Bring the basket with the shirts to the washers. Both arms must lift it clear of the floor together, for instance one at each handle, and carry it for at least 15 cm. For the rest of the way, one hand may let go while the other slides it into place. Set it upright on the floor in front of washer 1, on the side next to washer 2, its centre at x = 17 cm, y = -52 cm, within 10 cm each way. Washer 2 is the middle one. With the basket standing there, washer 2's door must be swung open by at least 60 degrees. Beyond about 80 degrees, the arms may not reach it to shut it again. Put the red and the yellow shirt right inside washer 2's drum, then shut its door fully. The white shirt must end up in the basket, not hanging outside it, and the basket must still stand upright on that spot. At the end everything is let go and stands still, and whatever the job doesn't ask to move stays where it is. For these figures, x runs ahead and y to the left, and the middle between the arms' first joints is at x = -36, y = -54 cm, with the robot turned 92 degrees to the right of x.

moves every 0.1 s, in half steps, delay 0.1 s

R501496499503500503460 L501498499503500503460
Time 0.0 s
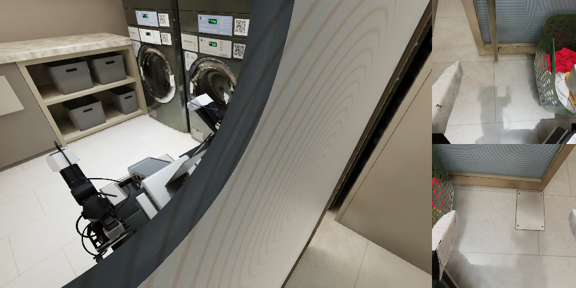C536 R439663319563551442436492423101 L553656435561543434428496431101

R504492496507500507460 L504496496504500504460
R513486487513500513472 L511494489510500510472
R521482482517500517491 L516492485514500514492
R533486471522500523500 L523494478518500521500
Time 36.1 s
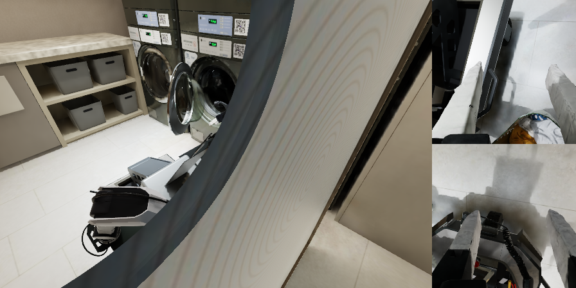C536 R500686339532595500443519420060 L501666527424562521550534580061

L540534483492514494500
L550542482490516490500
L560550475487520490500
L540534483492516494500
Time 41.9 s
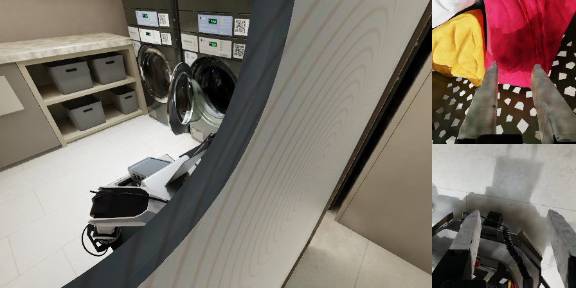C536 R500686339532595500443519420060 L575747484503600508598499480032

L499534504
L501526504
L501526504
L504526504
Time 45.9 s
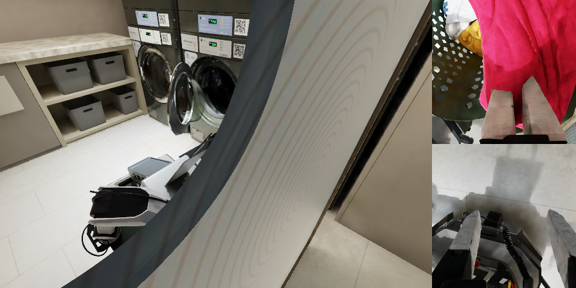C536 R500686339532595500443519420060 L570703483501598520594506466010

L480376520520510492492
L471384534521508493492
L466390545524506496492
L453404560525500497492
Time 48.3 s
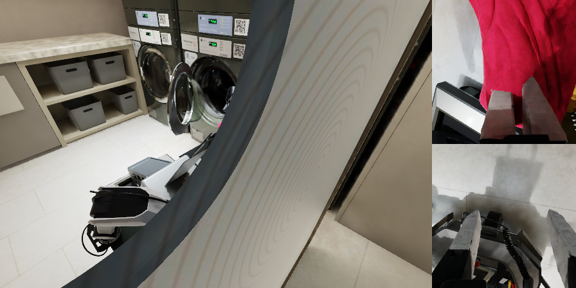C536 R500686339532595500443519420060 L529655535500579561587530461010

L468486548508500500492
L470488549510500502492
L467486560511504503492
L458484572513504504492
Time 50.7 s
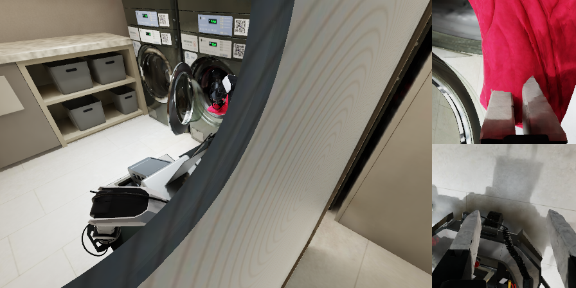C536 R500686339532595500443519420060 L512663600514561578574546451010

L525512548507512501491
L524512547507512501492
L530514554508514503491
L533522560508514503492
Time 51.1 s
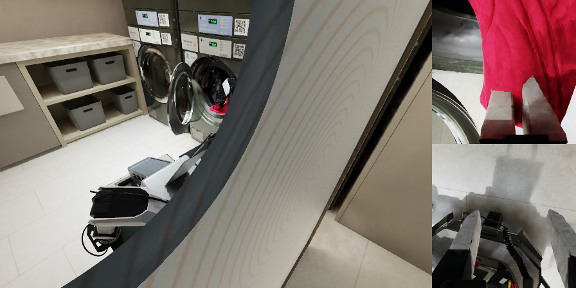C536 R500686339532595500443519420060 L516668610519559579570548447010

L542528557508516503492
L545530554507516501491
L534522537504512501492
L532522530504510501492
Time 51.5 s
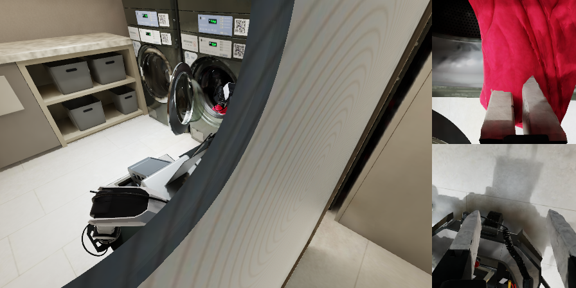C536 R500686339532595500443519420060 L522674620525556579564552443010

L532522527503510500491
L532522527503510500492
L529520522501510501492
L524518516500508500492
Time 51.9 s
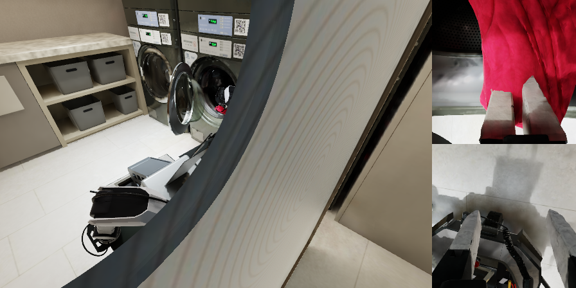C536 R500686339532595500443519420060 L526678626529554579560554442010

L522516512500506500492
L521516507
L520516506500506500491
L518516504
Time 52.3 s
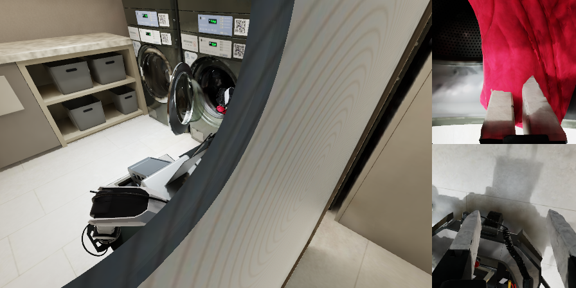C536 R500686339532595500443519420060 L528679628530553580558556441010

L517516503
L520514503
L520516503497506500492
L516514499497506500492
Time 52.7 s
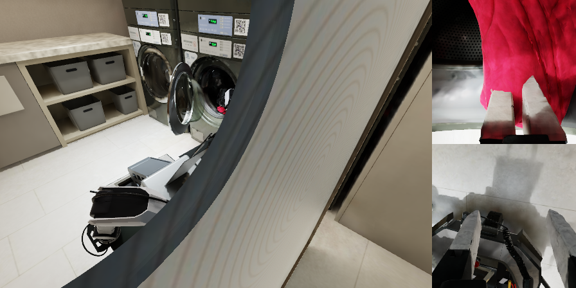C536 R500686339532595500443519420060 L529681630531552580558556441010

L514510497
L513506496
L513506496
L513508496
L511506497
L511506497
L510506499
L509506497
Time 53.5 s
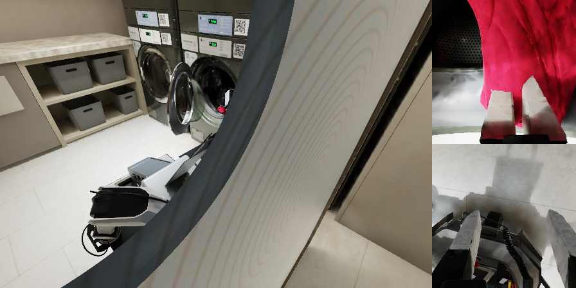C536 R500686339532595500443519420060 L531681630532552579557557440010

L504506499
L503506497
L501506499497500500524
L501506499497500500524
L499504501499498501518
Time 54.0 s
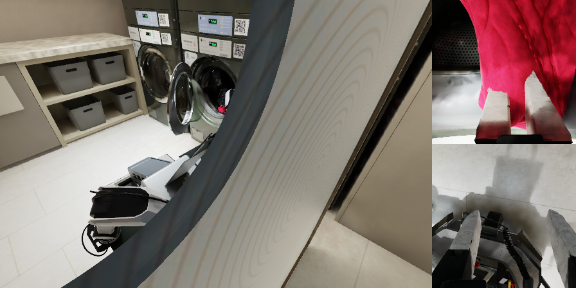C536 R500686339532595500443519420060 L533682630534553578556555438022

L484492507504496501500
L480486508506494500500
L482488507
L490492504
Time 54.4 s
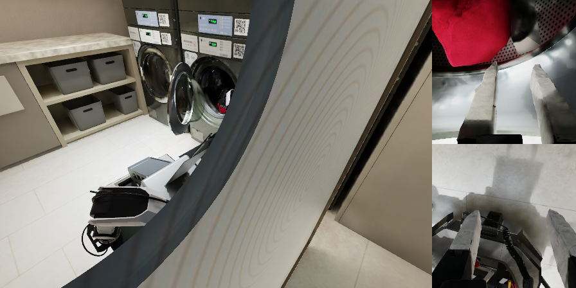C536 R500686339532595500443519420060 L533684629534554577556555438032

L497496503
L499496501
hold
hold
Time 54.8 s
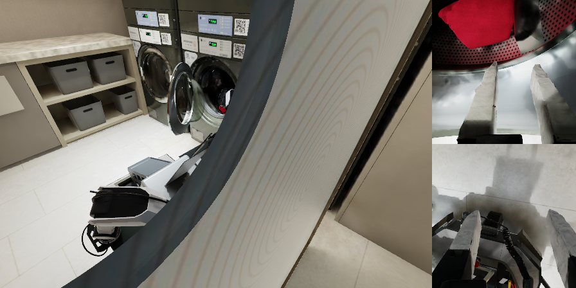C536 R500686339532595500443519420060 L532683630533553578556556439032

hold
hold
hold
hold
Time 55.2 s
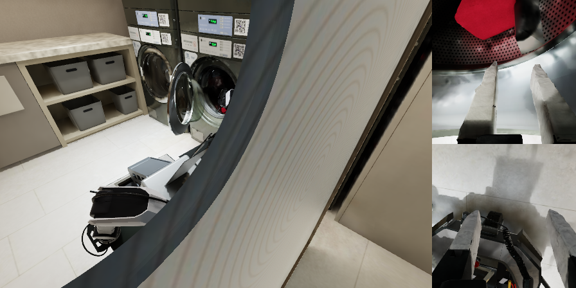C536 R500686339532595500443519420060 L532683630533553578556556439032

hold
hold
hold
L493504490497500500528
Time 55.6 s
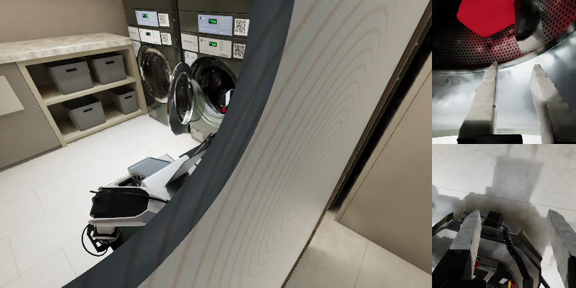C536 R500686339532595500443519420060 L532683630533553578556556439032

L486508483496498499528
L472516460493494496516
L470516443493492493500
L475514449493494493500
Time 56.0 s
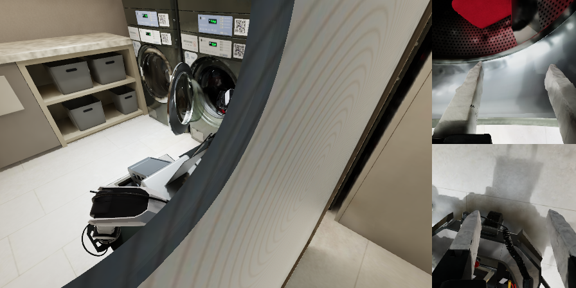C536 R500686339532595500443519420060 L529685626532554578558554439059

L482516445492494494500
L487522435490492496500
L490526424487490496500
L493518450492494497500
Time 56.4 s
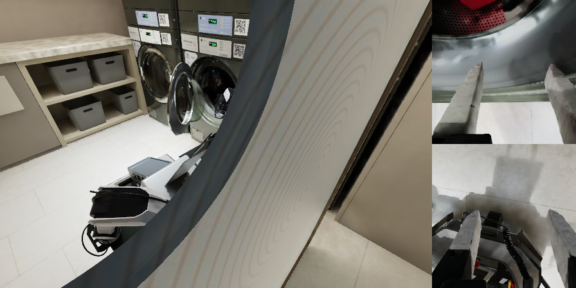C536 R500686339532595500443519420060 L525687616530556577564548440059

L502518451493494499500
L508514442493492499500
L512520427490490498500
L512516449493494499500
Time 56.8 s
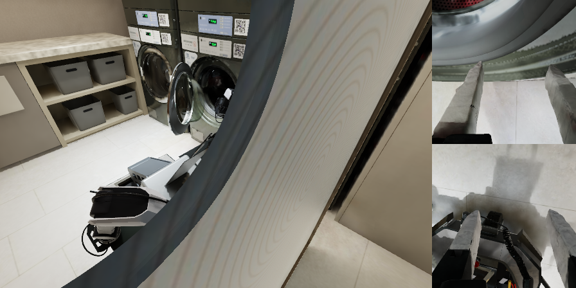C536 R500686339532595500443519420060 L523692603526561575569543442059

L519516448493494501500
L523516441493492501500
L532518427490492501500
L523514449490496501500
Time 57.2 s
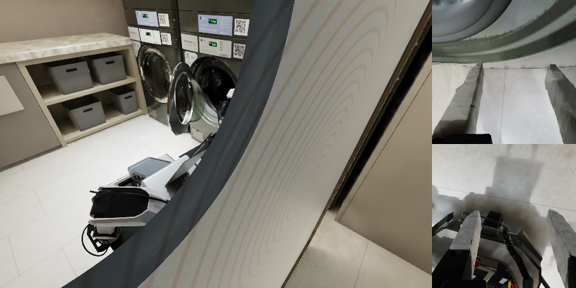C536 R500686339532595500443519420060 L525694594522563574572540444059

L525512451491494503500
L528512442491492503500
L538516427489492503500
L529512449491496503500
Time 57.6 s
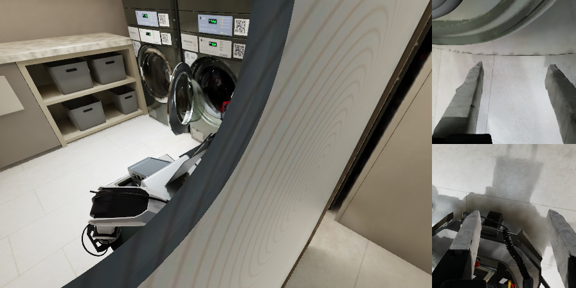C536 R500686339532595500443519420060 L530697581516568571576537447059

L527508451493496501500
L529508441491494503500
L535510427489494503500
L530506451491498503500
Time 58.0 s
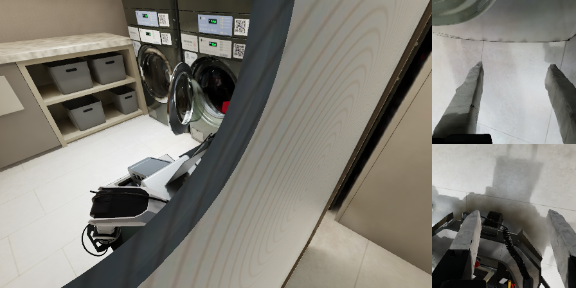C536 R500686339532595500443519420060 L535699570511573568579535449059

L527502451491496503500
L528502440491492503500
L535504424487494504500
L526506447490498504500
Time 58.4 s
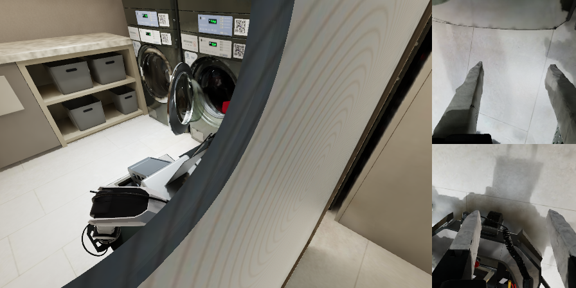C536 R500686339532595500443519420060 L540699560507576564581533452059

L523502449491498503500
L523502438489494503500
L528506423486492503500
L525500448491498503500
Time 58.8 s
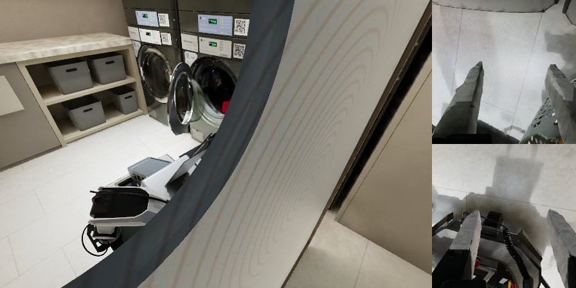C536 R500686339532595500443519420060 L544700549503581559583531454059

L520506446489498503500
L522510437487494501500
L526512424484494504500
L519508448490498504500
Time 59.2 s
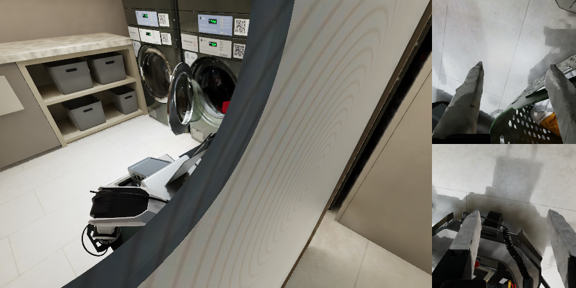C536 R500686339532595500443519420060 L548701538500585553586527456059

L519514451489498503500
L518524441487494501500
L521532427483494503500
L515520452489500503500
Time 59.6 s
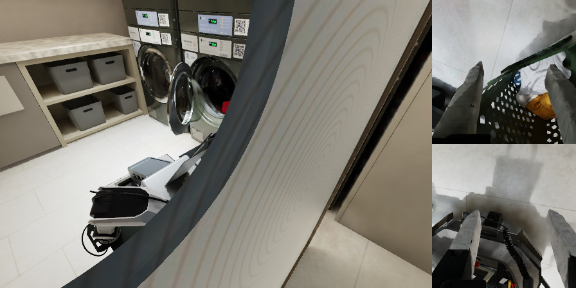C536 R500686339532595500443519420060 L551704527497589546588524459059

L513528456487500504500
L515540449486494503500
L518552435482496504500
L509536458487498504500
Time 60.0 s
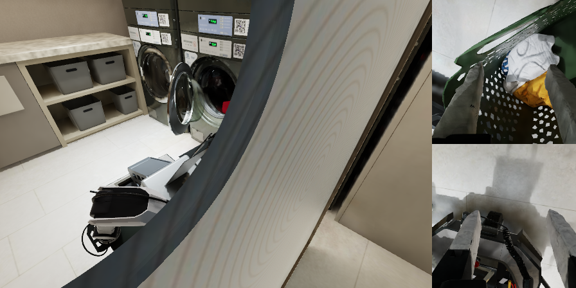C536 R500686339532595500443519420060 L554709520495591541589522461059

L508538462487498504500
L510548456484494501500
L512562444482496501500
L506542463489500503500
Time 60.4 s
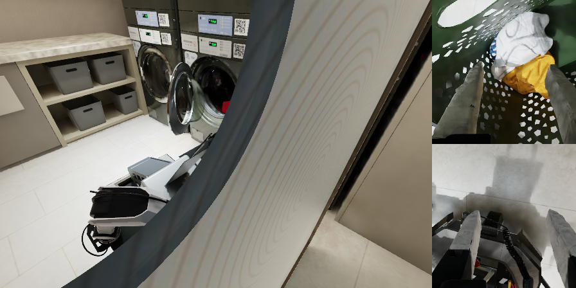C536 R500686339532595500443519420060 L556718509492595530591519464059

L502544462489500503500
L503552458487494501500
L503564446484498501500
L500544463489500503500
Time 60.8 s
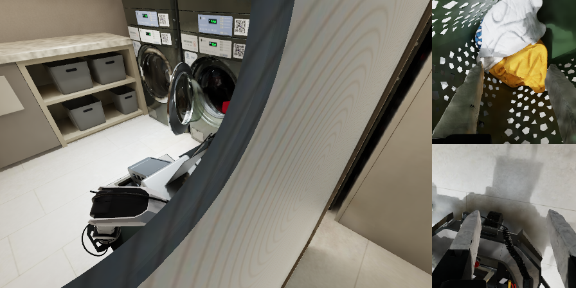C536 R500686339532595500443519420060 L557727502491597523593516466059

L496542462489500500500
L495550455487494498500
L489558446486496500500
L486540460489500503500
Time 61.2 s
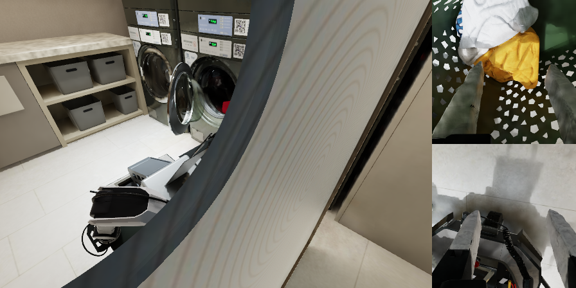C536 R500686339532595500443519420060 L558736495493599515594512469059

L489532466490502501500
L492528469493498499500
L490528467492500500500
L486524472493500501500
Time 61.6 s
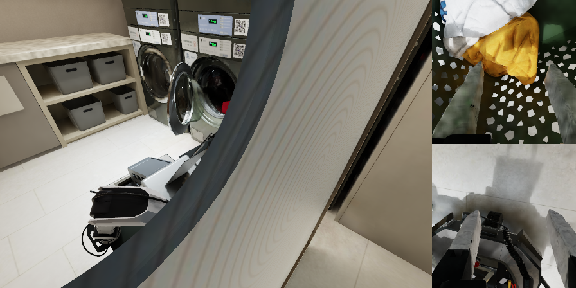C536 R500686339532595500443519420060 L557742489494599510595509470059

L490518479494500500500
L490514482
L493510487
L494508489496500501500
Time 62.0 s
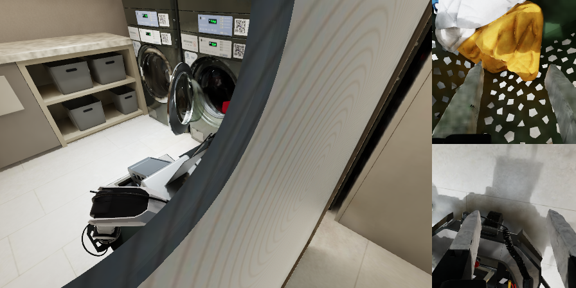C536 R500686339532595500443519420060 L556745485494600507595508470059

L496508487
L495510486496498499500
L493512484
L492508489
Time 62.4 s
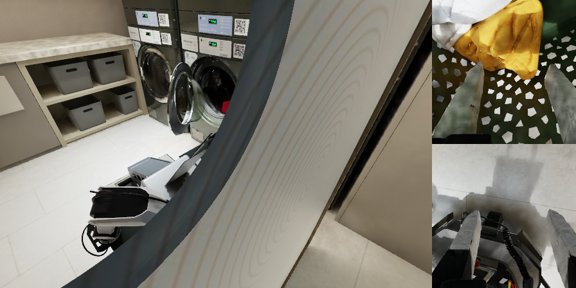C536 R500686339532595500443519420060 L555747483495600506596506471059

L494504491
L499502496
L497502497
hold
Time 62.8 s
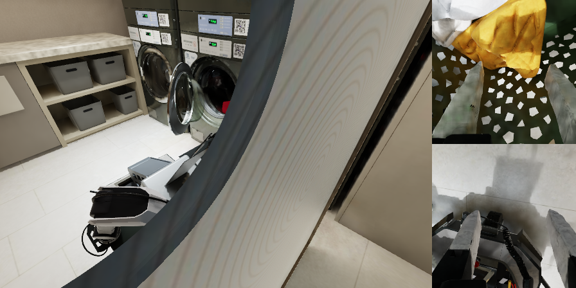C536 R500686339532595500443519420060 L554748482495600505596506471059

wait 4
L496520499497500503472
L493538499497500503472
L490558498497500503483
L489560497499500504500
